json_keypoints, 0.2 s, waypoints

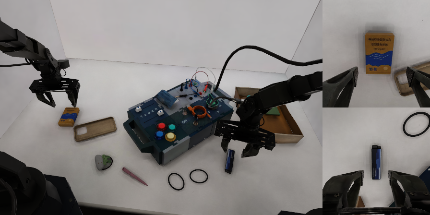R 249 -185 61, 0 0 -100, 21 98 0, 44. L 355 411 78, 1 0 -100, 11 -99 0, 69. Camera -95 -9 586, 68 10 -72, 14 -99 0
{"right": {"points": [248.7, -184.5, 181.3, 241.7, -215.9, 61.4, 255.4, -153.6, 61.2]}, "left": {"points": [353.0, 410.7, 197.8, 359.8, 366.8, 77.7, 349.6, 455.5, 77.9]}}

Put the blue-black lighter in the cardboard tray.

{"right": {"points": [248.8, -185.1, 181.2, 241.6, -217.0, 61.3, 255.1, -153.5, 61.1]}, "left": {"points": [352.3, 413.4, 186.7, 357.3, 368.1, 67.0, 346.7, 457.1, 66.4]}}
